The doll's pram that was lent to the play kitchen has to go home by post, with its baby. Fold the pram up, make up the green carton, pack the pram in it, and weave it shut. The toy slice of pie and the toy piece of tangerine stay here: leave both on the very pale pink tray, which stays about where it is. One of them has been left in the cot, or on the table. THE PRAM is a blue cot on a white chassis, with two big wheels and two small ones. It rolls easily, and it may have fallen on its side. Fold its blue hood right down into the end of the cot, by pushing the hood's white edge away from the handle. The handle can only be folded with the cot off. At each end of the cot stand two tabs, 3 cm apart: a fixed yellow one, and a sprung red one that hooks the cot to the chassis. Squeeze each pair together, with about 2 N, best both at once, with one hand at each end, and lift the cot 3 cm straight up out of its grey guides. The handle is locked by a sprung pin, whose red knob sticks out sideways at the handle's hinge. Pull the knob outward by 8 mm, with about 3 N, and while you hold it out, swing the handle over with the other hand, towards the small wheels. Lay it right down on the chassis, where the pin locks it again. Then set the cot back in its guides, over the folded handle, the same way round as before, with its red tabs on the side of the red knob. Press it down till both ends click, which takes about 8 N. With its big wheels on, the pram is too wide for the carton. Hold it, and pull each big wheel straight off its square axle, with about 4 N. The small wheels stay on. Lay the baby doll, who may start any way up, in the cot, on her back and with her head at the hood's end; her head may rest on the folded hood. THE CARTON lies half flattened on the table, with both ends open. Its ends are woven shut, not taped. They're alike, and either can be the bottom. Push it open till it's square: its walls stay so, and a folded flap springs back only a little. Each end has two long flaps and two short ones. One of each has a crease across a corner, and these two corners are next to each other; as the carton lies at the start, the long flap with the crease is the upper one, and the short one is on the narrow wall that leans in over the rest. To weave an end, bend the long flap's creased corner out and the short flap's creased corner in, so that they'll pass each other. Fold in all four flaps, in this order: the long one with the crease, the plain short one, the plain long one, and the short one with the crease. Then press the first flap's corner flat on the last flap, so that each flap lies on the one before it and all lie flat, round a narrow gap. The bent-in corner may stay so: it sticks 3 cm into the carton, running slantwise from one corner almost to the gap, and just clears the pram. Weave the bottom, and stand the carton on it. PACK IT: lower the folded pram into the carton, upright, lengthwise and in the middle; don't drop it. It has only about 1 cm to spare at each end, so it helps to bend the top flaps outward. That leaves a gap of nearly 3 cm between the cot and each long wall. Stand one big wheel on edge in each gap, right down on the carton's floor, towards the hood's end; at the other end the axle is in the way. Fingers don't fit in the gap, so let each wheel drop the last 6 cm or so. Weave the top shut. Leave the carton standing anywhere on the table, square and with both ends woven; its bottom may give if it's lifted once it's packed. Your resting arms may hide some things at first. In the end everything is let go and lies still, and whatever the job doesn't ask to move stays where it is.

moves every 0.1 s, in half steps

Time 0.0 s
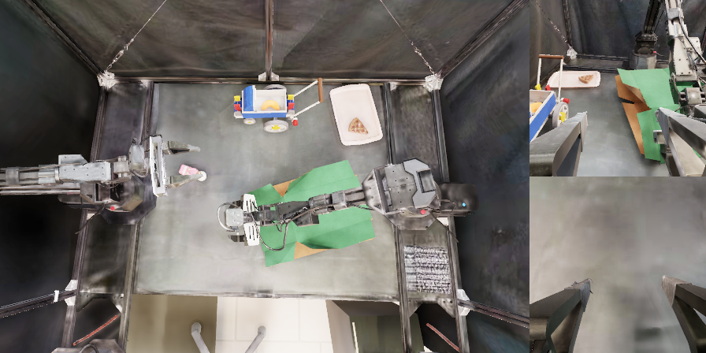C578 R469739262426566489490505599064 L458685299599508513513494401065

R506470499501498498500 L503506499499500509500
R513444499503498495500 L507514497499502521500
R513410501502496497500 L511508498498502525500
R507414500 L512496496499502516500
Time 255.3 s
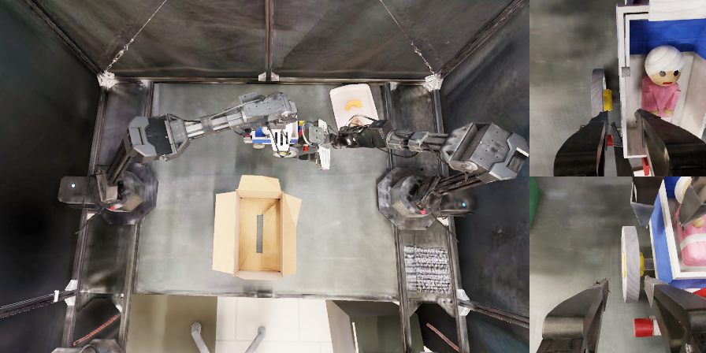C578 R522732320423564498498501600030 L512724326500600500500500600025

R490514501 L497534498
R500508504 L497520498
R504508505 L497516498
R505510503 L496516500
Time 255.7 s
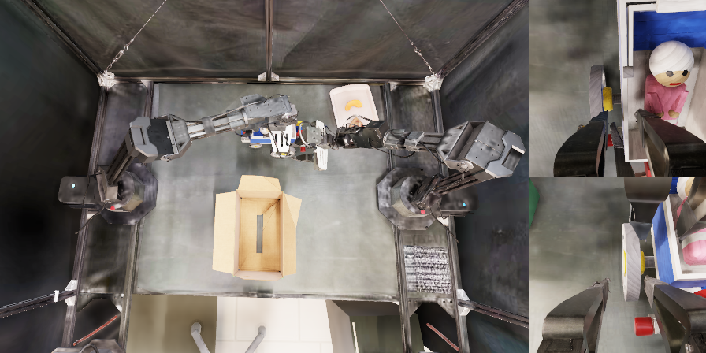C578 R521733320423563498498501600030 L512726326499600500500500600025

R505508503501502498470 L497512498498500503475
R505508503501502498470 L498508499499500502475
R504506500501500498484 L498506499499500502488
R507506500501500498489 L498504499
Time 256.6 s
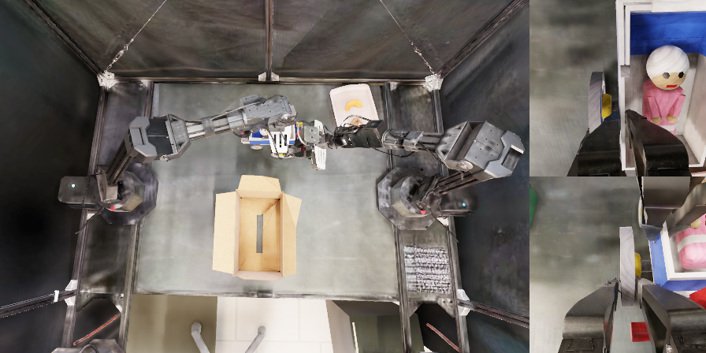C578 R519732320423564498499502600011 L510726326498600499500501600003

R469454504 L464450508
R480464509505500503490 L475460510
R490476508505500503490 L484472511
R497488508 L493478507
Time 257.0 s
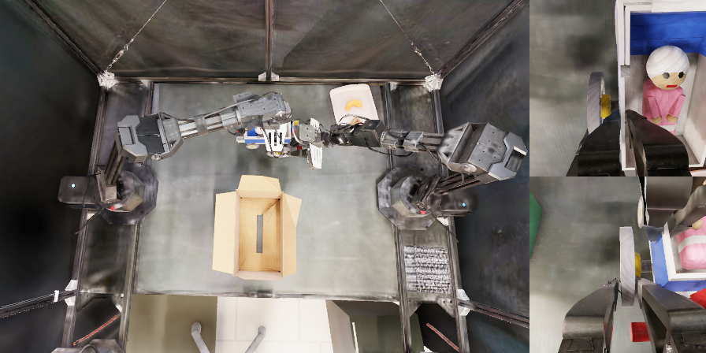C578 R516729320423564498499502600011 L507722326498600499500501600003

R502494508504500500490 L499478509
R504494509 L500480507
R505494508 L500482507
R503494507 L500480507
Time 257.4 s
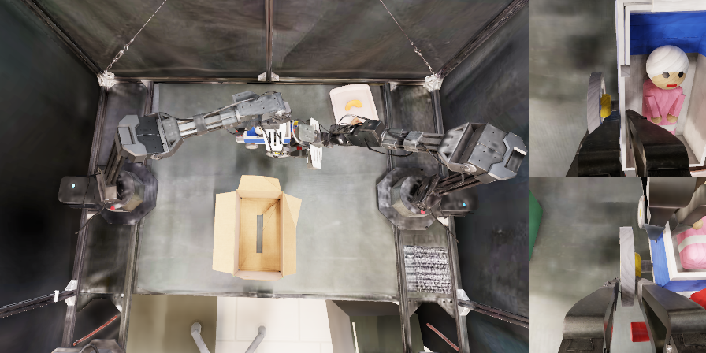C578 R516728319423564498498501600011 L507722325497600498500502600003

R505496508 L500482507
R505496508 L503484507
R503496507 L503484507
R503496507 L503486507
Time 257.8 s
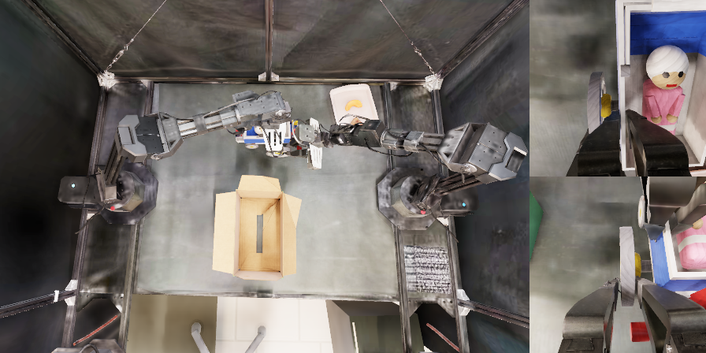C578 R516728319423564498498501600011 L507722325497600498500502600003

R505498508 L503486507
R506498509 L503486507
R505496508 L502486508
R503496507 L503486507
R506496506 L502486508
R506496506 L503488507
R506498506 L503486507
R506498506 L503486507
R505496508 L501488506
R505498508 L503486507
R505498508 L503484507
R504496509 L501488506
R505498508 L503486507
R505498508 L502486508
R505498508 L503486507
R506498506 L501488506
R506498506 L503486507
R505498508 L503486507
R506498494496498500490 L495488518503500495497
R504498486491494499490 L491488525
R504498483493492500490 L487488527
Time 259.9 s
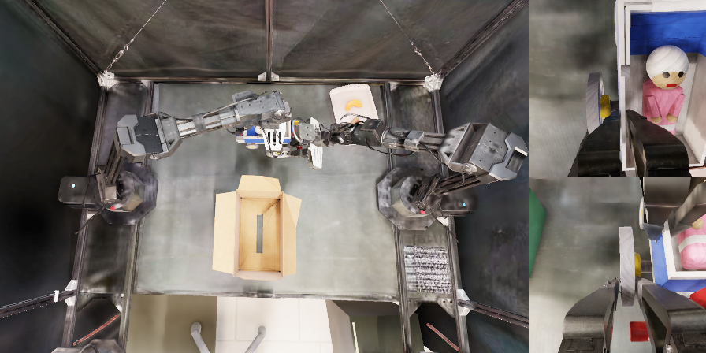C578 R516728319423564496498504600011 L507721325498600498502502600003

R503500481493494500490 L487488535
R504502479493496500490 L489490540
R505504477492496497490 L489488547503494499497
R504506474492496497490 L488488552504494498497
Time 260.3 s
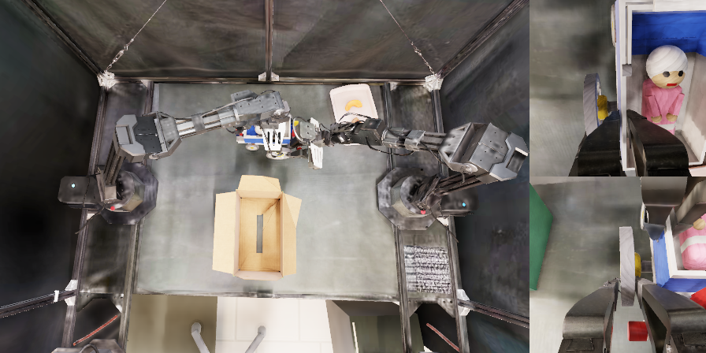C578 R516727318423563493498508600011 L507721325499600497503503600003

R504506474494494498490 L491488556504494498497
R505508477489492498490 L489492557506492499497
R505510477485492498490 L489492555506492499497
R507512478482492495490 L489496555506492499497
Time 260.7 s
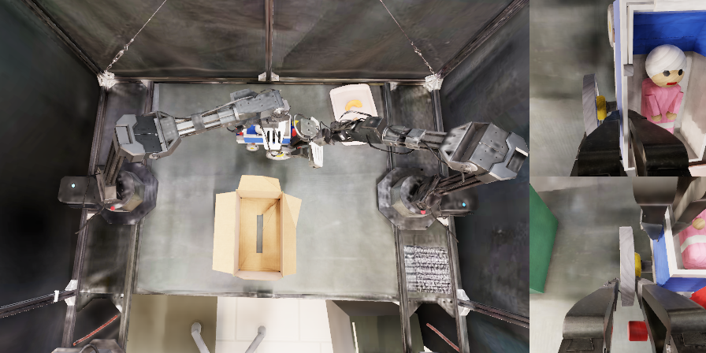C578 R516726317422562490498515599011 L507720325499600497504503600003

R505514477482492495490 L490496553506492499497
R505516484482492495490 L492494550506492499497
R502510497483498496490 L498494529504494498497
R501504506491500499490 L506496506
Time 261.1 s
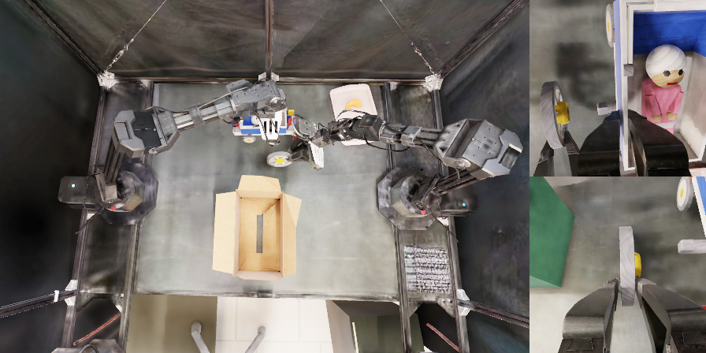C578 R517728314424562480495525597011 L504720333498600499499501600003

R500500507 L510498495
R500500504 L509498496
R500500507 L509498496
R498500506 L507498497
R500500507 L508498495
R498498506 L508498495
R500502507 L508498495
R500500504 L508498495
R500500504 L507498497
R500500504 L507498497
R500500507 L507498497
R501500506 L506498494
R501500506 L508498495
R500500507 L507496497
R498498506 L507496497
R501500506 L507498497
R500500504 L508498495
R498498506 L507498497
R500500507 L507498497
R500500507 L507498497
R500500504 L507498497
R500500507 L507498497
R501500506 L508498495
R500500504 L507498497
R500500504 L508498495
R501500506 L507498497
R529504502509502501490 L507498497
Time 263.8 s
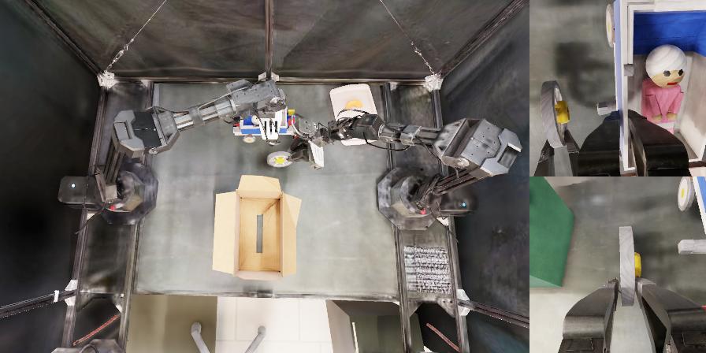C578 R517728314425562479495526597011 L504720333499600499499501600003

R559506500517504499490 L507498497
R569506499519506500490 L508498495
R574504495522506500490 L507498497
R581508492523506501490 L507498497
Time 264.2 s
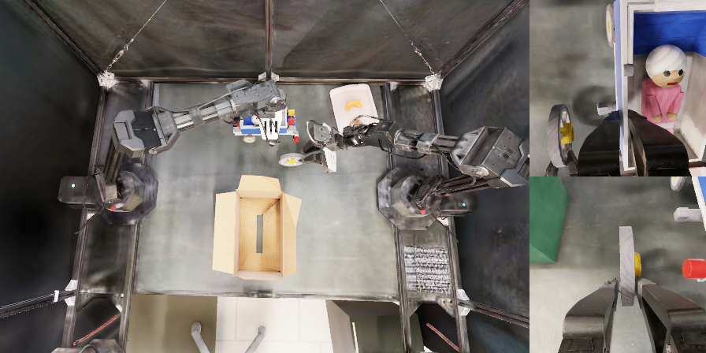C578 R528729313424564489497513599011 L504720333499600499499501600003

R575506491522506500490 L507498497
R566516493517506499490 L508498495
R559526493514504500490 L508498495
R541534495507504497490 L515468488
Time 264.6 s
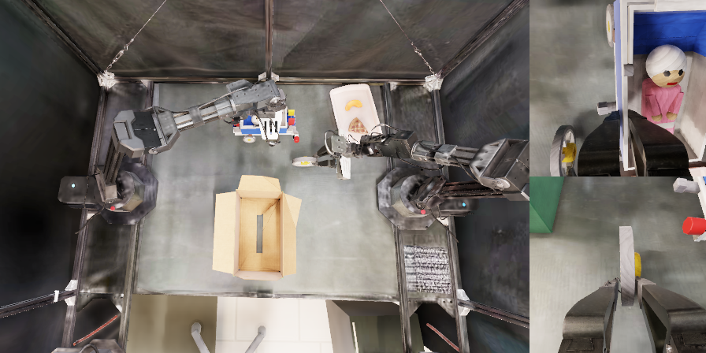C578 R538731312423564497498502600011 L504720333499600499499501600003

R523536498 L521442478500502496497
R513530499 L521450478
R509520496 L516454472
R512516496 L512446470
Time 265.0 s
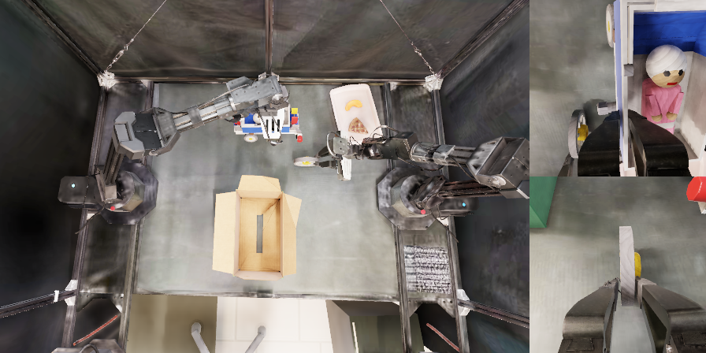C578 R539733312423563499500501600011 L506711330499600499500501600003

R512516496 L510460478
R512516493 L508478484
R512516493498500496519 L510492492
R512516493498500496519 L509492496
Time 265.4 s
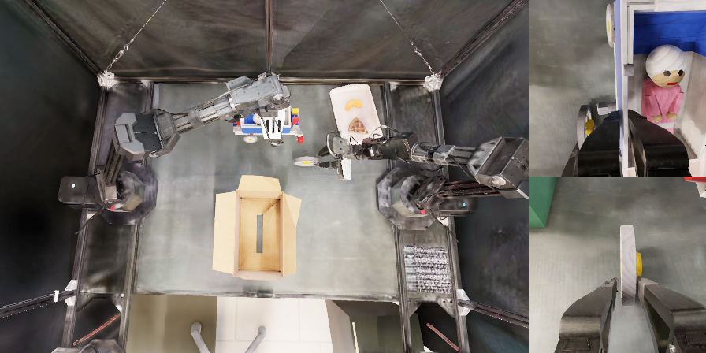C578 R539733312423564499500501600021 L506708329499600499501501600003

R510514495498498496515 L509492494
R509514496 L508494495
R508512498 L509496494
R508510498 L509492496
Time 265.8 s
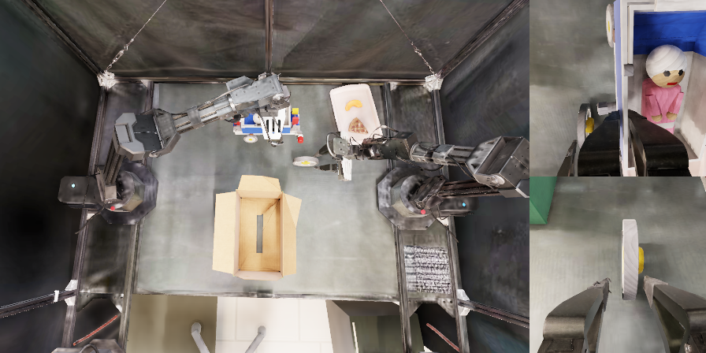C578 R539734312423564499499501600029 L506708329499600499501501600003

R507508497 L509494494
R507508497 L509494494
R507510497 L509494494
R524492499 L508496495
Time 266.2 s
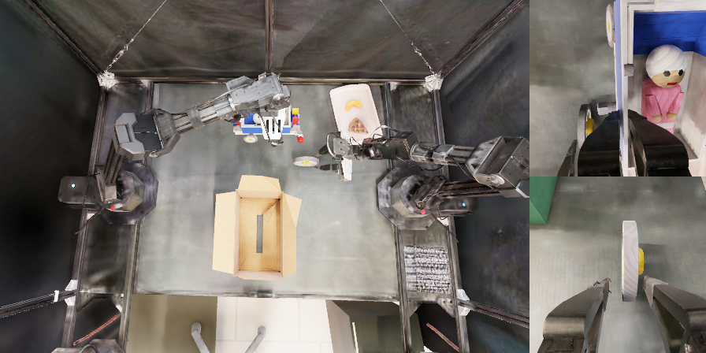C578 R540734312423564498499501600029 L506708329499600499501501600003

R543472499 L508494495
R557462501 L508494495
R559462500 L509496494
R530454505502498501500 L509496494
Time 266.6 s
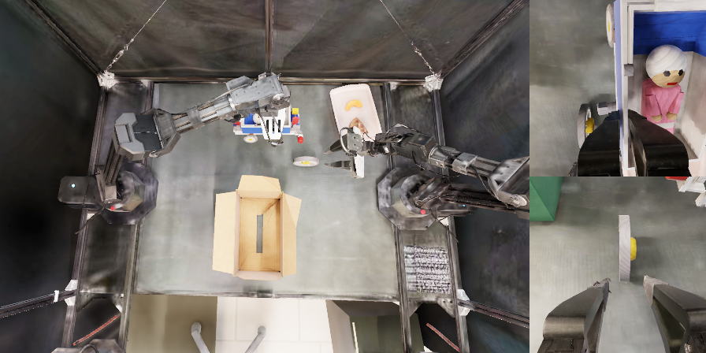C578 R548726313423564499500502600029 L506708329499600499500501600003

R501446513501496503500 L508494495
R480436520501494503500 L508494495
R481450519 L509496494
R486448526 L506496494
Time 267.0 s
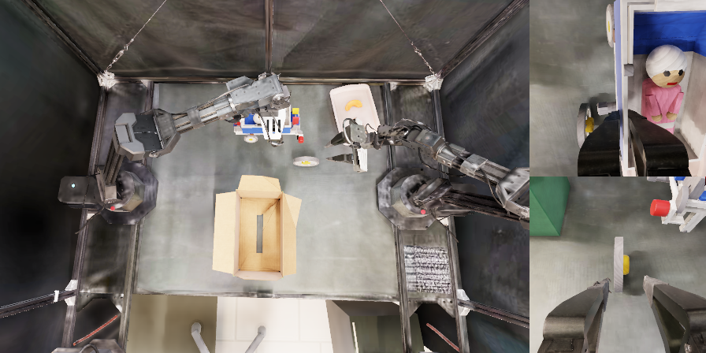C578 R545716315422563497498502600029 L506707329499600499500501600003

R485440531503500499500 L506496494
R486434536 L506496494
R478438545 L506494494
R473444557 L506494494
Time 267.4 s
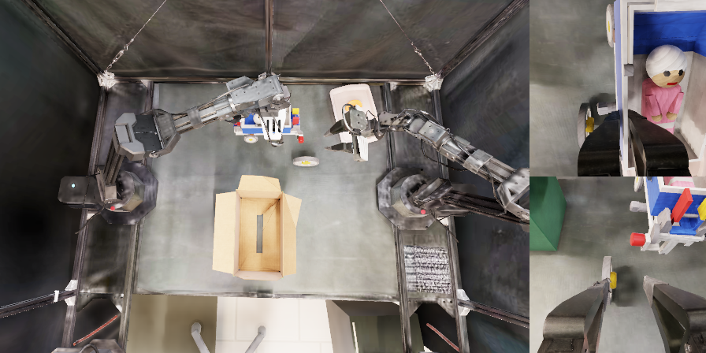C578 R542705321422563497498501600029 L506707329500600499500501600003

R472454558501502498500 L505494496
R471462564 L504498498
R467468569 L502498501
R466470571 L503496499
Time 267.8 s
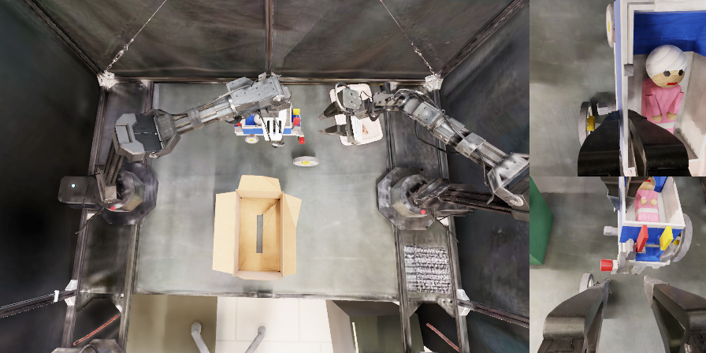C578 R537698331423563498498501600029 L507707328500600499500501600003

R467474574 L503498499
R467476581 L503496499
R470480576
R472500577
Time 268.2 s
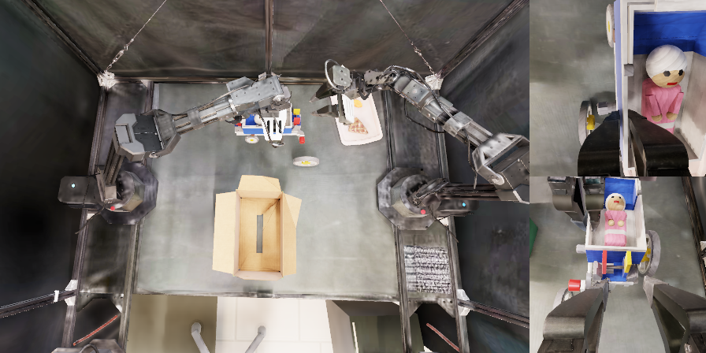C578 R531695343423564497498501600029 L507707328500600499500501600003

R473522575503502499500
R479530567
R487536551
R493536533
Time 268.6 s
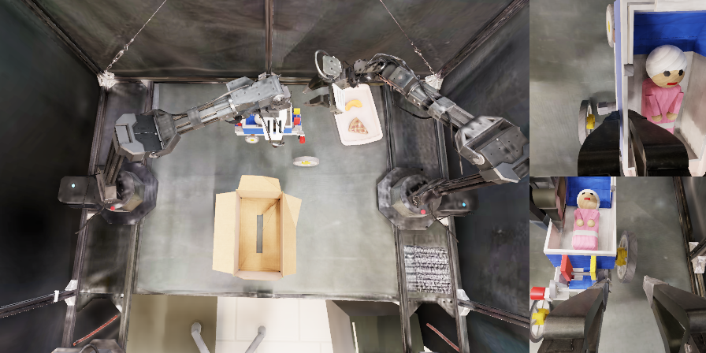C578 R528700351423564498498501600029 L507707328501600499500501600003

R496536526
R499532521
R502530515498504499500
R504526512
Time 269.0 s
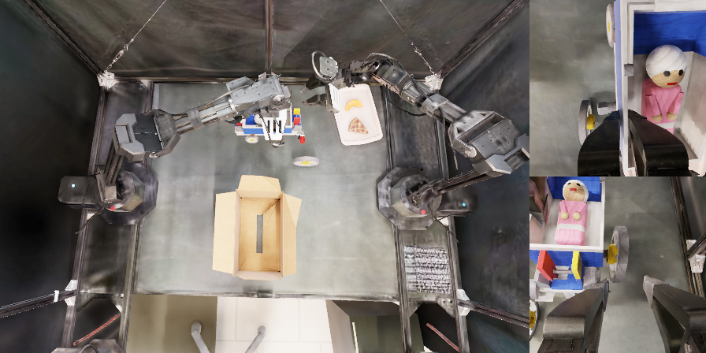C578 R527705354423564498498500600029 L507707328500600499500501600003

R505524510
R504524509
R504522509
R505514508
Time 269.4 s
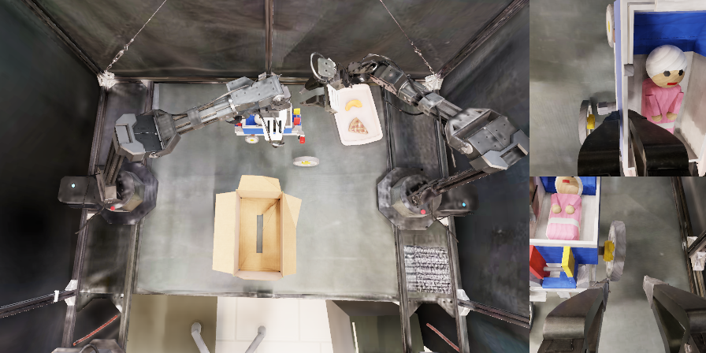C578 R526708355423564498499501600029 L507707328500600499500501600003

R506510506
R506504502 L499506502
R505502496 L498506503
R505502496 L496508502
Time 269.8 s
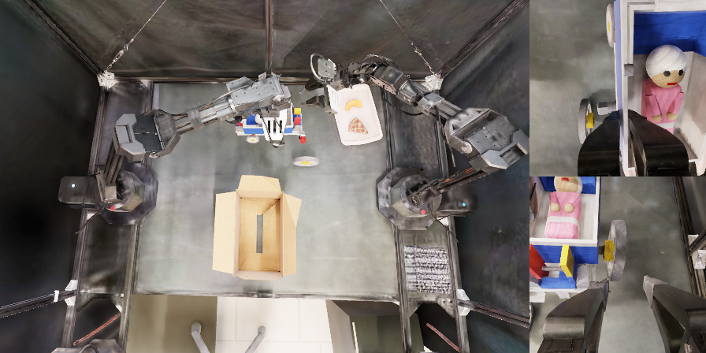C578 R527709355424565498499501600029 L507707328501600500500500600003

R504500498 L494508501
R504498500 L494506501
R504496500 L493506500
R503496502 L492506502
L492504502
R503496502 L494504501
R503496499 L493506500
R504496500 L494502501
R503496499 L494504501
R504496500 L494502501
R503496499 L492506502
R503496499 L493504503
R503496499 L494504501
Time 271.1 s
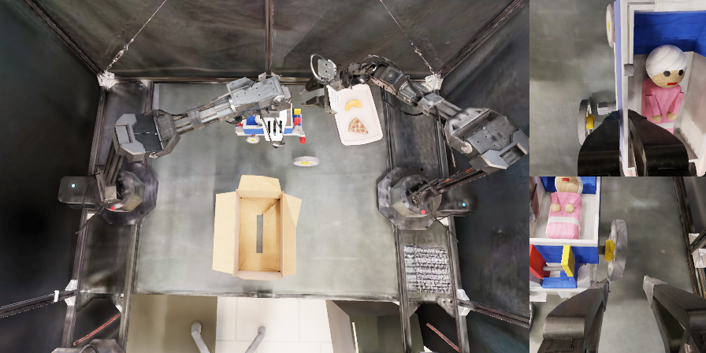C578 R527709355424565498499501600029 L507708328501600500500500600003

R502496501 L494502501
R503496502 L494502501
R503496499 L494502501
R502496501 L494500501
R504498500 L494502501
R503496499 L496502502
R502496501 L498498503
R503496499
R503496499
R504496500
R504496500
R481510497495502497500
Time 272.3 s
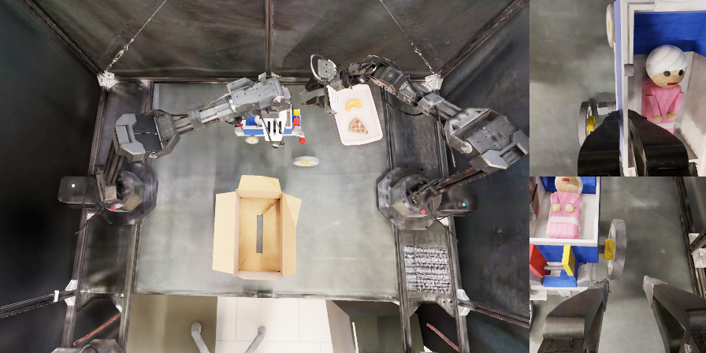C578 R527709355424565498500502600029 L507708328500600499500501600003

R461518494490504494500
R450526492487502494500
R464514493493500496500
R472512499497500498500
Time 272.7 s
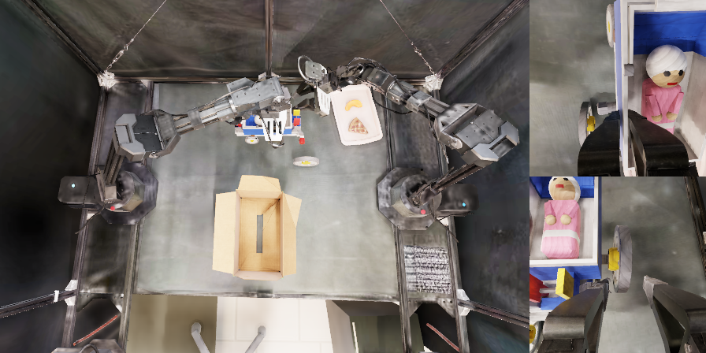C578 R521713354426567495501509600029 L507708328500600499500501600003

R474512500498502499500
R472514499498502499500
R476508497
R478506498
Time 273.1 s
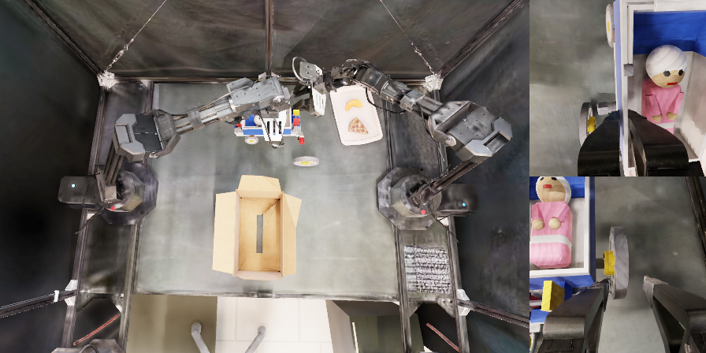C578 R518716354427568496503510599029 L507708328500600499500501600003

R477506495
R477506492
R478506490
R479502489
